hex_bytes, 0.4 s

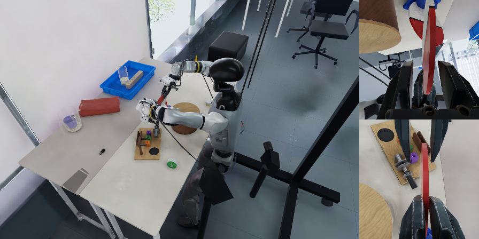R -82 773 955, -46 73 -50, -85 -21 48, 5. L -115 787 899, 28 60 75, -86 -19 48, 25. Camera 966, 1 70 71, 100 -1 0

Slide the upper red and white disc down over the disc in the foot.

7F180B8027F97FC80EFFF80C7F87287FE7FF800B06
